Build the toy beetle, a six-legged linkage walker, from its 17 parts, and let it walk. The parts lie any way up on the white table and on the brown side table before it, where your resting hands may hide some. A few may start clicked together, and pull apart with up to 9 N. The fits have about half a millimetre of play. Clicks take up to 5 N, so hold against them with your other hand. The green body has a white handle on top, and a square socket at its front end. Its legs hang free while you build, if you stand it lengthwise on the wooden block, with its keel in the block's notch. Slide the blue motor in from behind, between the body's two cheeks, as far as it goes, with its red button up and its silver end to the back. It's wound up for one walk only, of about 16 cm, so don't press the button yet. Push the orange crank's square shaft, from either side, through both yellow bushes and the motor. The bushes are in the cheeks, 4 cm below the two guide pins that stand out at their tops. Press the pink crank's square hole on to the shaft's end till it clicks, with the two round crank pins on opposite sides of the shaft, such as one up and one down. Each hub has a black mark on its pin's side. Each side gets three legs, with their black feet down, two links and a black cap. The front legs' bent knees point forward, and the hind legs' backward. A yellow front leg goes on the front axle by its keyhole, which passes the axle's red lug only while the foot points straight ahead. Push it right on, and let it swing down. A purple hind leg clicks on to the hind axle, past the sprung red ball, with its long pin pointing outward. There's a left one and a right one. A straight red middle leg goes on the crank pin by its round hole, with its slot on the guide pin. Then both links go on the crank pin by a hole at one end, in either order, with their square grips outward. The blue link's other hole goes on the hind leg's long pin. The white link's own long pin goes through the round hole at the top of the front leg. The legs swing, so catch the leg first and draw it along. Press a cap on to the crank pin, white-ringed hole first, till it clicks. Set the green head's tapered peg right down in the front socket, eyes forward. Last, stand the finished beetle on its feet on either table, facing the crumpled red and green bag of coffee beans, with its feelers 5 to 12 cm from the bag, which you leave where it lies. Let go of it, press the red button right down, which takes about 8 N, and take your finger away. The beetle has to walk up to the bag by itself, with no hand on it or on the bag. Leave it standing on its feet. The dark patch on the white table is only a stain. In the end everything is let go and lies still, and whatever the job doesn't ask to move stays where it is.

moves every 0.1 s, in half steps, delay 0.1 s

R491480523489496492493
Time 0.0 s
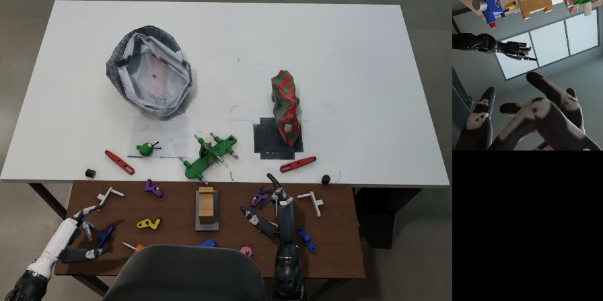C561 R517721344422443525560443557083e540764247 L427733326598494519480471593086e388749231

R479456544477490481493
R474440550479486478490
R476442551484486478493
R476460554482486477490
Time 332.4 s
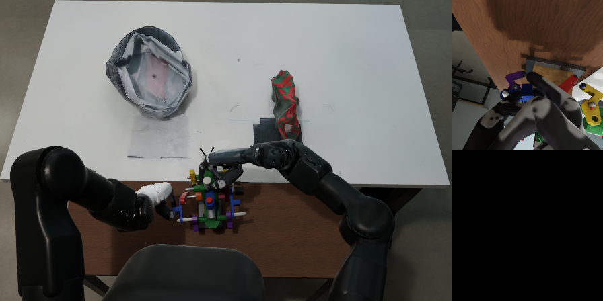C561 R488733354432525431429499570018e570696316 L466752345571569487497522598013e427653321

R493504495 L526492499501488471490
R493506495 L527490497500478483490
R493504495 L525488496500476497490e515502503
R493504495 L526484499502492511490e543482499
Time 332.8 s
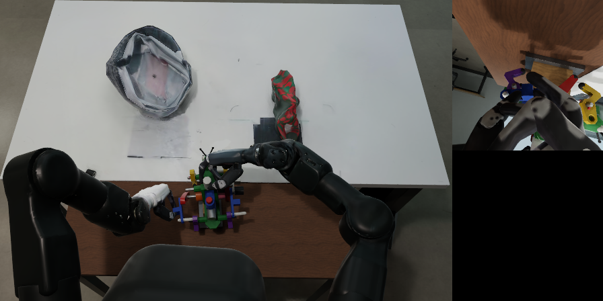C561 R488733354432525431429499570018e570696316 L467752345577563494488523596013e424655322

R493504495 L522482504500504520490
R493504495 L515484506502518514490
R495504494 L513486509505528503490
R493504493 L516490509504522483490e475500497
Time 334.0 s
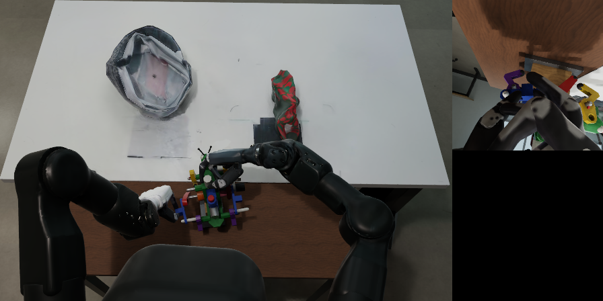C561 R488733354431525432429499571016e570696316 L469752344573568497483522596013e428655322

R493504493 L511490508504516483490
R493504493 L515492503503510482490
R493504493 L514490505503500490490
R493504493 L515490503502500494490
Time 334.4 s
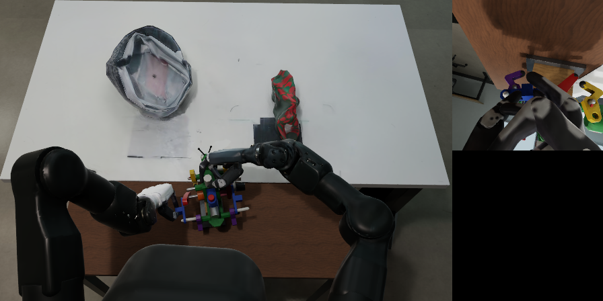C561 R488733354431526432429499571015e570696316 L468752345574567492490522597013e427654322

R493504493 L515492503502502494490
R493504493 L515492503502502494490
R493504493 L513490502502502494490
R493504493 L513492502502502494490
R493504493 L513492502502502494490
R493504493 L513492502
R493504493 L513492502
R493504493 L513492502
R493504493 L515492503503512495490
R491504491 L515492506505524493490
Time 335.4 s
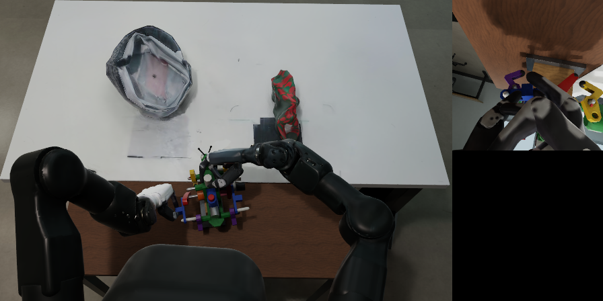C561 R488733354431526432429499571015e570696316 L468752345575566492491522597013e426654322

R493504493 L517494504503506482490
R493504493 L519494501502484470490
R493504493 L521492498500474483490
R491504491 L518490496496470499490
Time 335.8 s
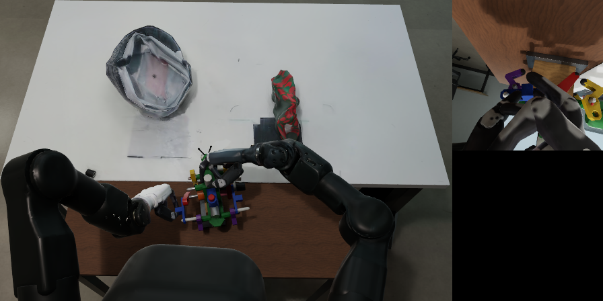C561 R488733354431526432429499571015e570696316 L468752345580560495490522597013e423656322

R491504491 L518486498498488516490
R491504491 L522484504500504524490
R491504491 L519484508501520516490
R491504491 L516488509501532506490
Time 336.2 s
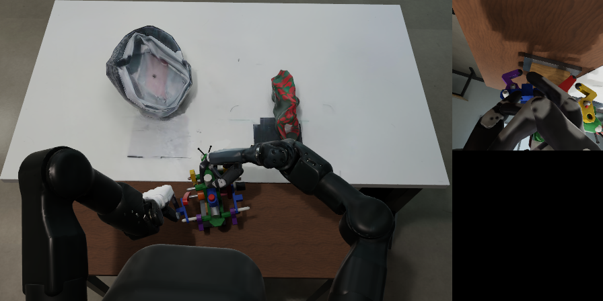C561 R488733354431526432429499571015e570696316 L469751344573569498480523595013e429654322

R493504490 L514492508503524485490e477500498
R493504490 L516494509508514469490e450520501
R491504491 L519496504506494465490
R490504490 L519496501501476468490
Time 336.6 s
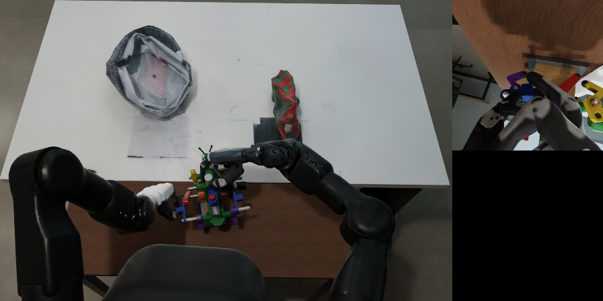C561 R489733355431526432430499571015e570696316 L469752345577563491494522597013e426654322

R489504487 L520492497498472489490
R489504487 L517488497497472505490
R491504489 L519484501499492519490
R490504490 L521482505500512524490
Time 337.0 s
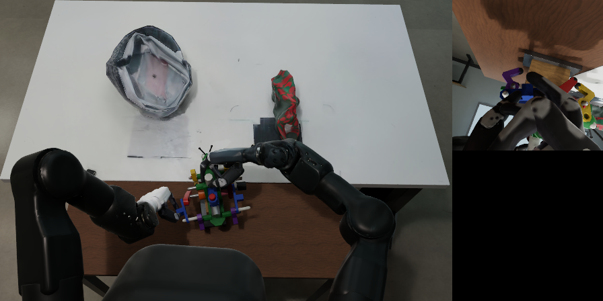C561 R489733355431526432430499571015e570696316 L469752344578562505475524594013e426657323

R490504490 L520486507502516504490
R489504487 L514492505504516483490e476502500
R489504487 L512494504504510481490e474508501
R489504487 L512494504503502490490
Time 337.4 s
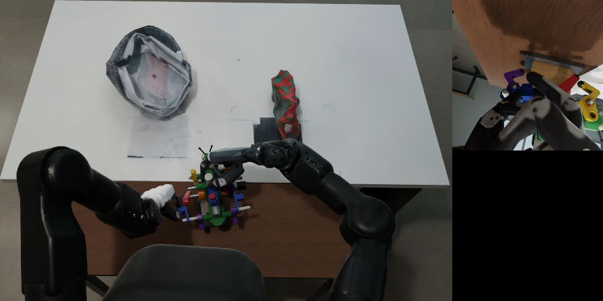C561 R489733355431526432430499571015e570696316 L470751344576564498483523596013e429654322

R489504487 L512492504
R489504487 L513492502
R489504487 L513492502
R489504487 L513492502
R491504489 L513492502
R491504489 L513492502
R489504487 L514492505503514495490
R489504487 L514492508505528493490
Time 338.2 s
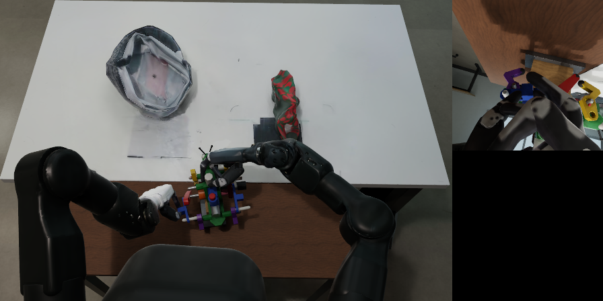C561 R489733355431526432430499571015e570696316 L470752345577564497485523596013e427655322

R489504487 L515494506504510481490
R489504487 L519494501502486470490
R489504487 L521492498500474483490
R489504487 L518490496497470500490e522502504
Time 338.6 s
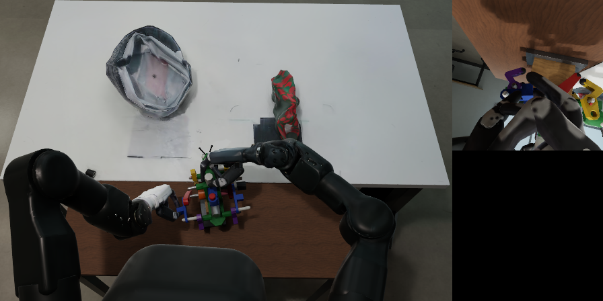C561 R489733355431526432430499571014e570696316 L469752345582557498486523596013e424657322

R489504487 L520486500497488518490e556476498
R489504487 L522484501496506529490
R489504487 L518484506500524520490
R489504487 L513488507503536507490
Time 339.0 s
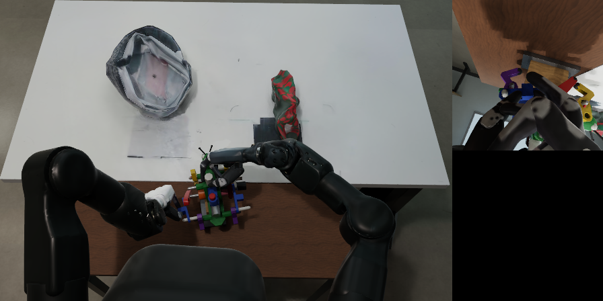C561 R489733355431526432430499571014e570696316 L470751344573568502476523594013e430654322

R489504487 L513494507504528483490
R489504487 L514496508506518467490e437524502
R489504487 L518496503505496462490
R489504487 L520494500502478467490
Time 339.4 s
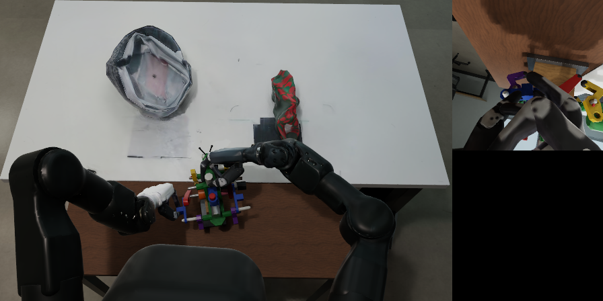C561 R489733355431526433430499571014e570696316 L469752345578562492492522597013e426655322

R489504487 L520492497498472489490
R489504487 L517490497494472508490
R489504487 L517486500496496522490
R489504487 L519482504499516529490
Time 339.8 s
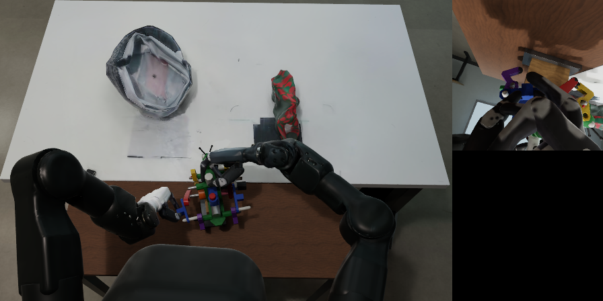C561 R489733355431526433430499571014e570696316 L470752344579561506474525593013e425657323

R489504487 L517488504503518507490
R489504487 L512494504506518482490e476502500
R488504486 L513496502502510480490e473508500
R488504486 L512494504503502490490
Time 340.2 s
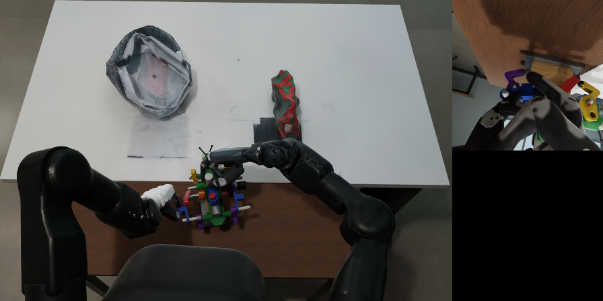C561 R489733355431526433430499571014e570696316 L470751345577564498483523596013e429654322

R489504487 L515492503502502494490
R489504487 L515492503
R489504487 L516492502
R489504487 L515492503
R489504487 L513492502
R489504487 L513492502
R489504487 L512492501
R489504487 L509494501
R489504487 L506494502502502497490
R489504487 L503496500
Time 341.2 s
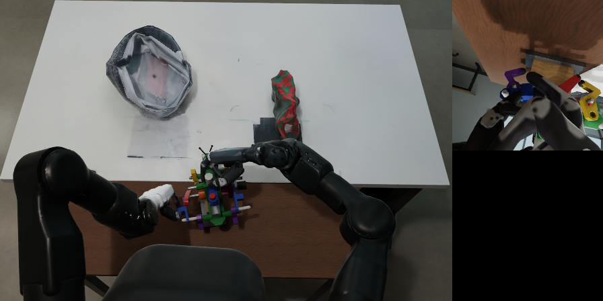C561 R489733355431526433430499571014e570696316 L470752345578563498483523596013e427655322

R489504487 L500496500501500498490
R489504487 L497498500
R489504487 L496500499
R489504487 L493500500500500500490
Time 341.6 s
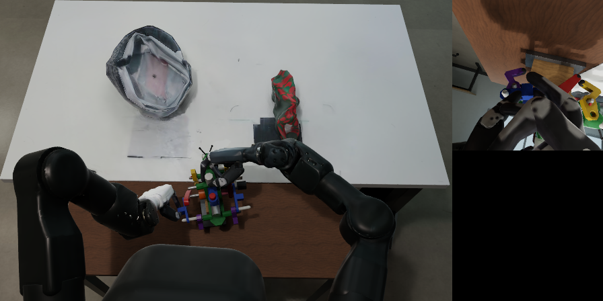C561 R489733355431526433430499571014e570696316 L470752344578562498484523596013e427655322

R489504487 L491502499
R489504487 L488502496499500502490
R488504486 L490502497
R489504487 L491502499
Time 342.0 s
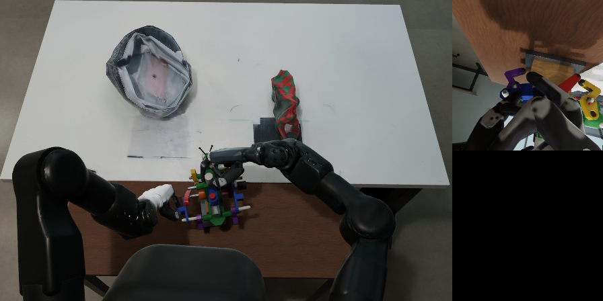C561 R489733355431526433430499571014e570696316 L470751345578562498484522596013e427655322

R489504487 L491502499
R489504487 L491502499
R489504487 L490502497
R489504487 L491502496
R489504487 L494502498
R489504487
R489504487
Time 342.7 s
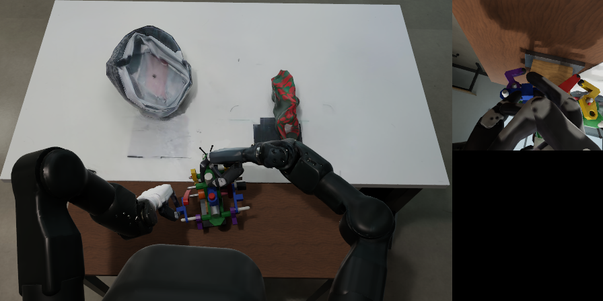C561 R488733355431526432430499571014e570696316 L469751345578562498484522596013e426655322

R491504489
R491504489 L492502497
R489504487 L485502497
R491504489 L481502496
R493504490 L481502496
R493502490 L482504494
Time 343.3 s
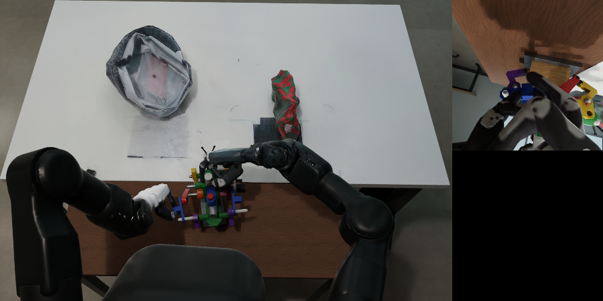C561 R488733354431526432430499571013e570696316 L467751345578563499484522596013e425655322

R494502491 L481504492
R494502491 L484506491
R496502492 L483506490e477508498
R497502493 L480508490e474510499
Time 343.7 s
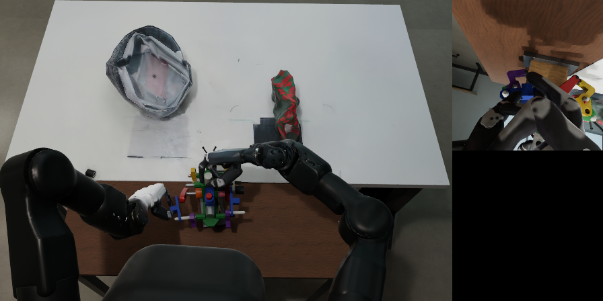C561 R488733354431526432430499571011e570696316 L465750345579562499485521597013e422654321

R497502493 L481508492
R499502494 L484510491
R501500496 L487510491
L489510492497498505490
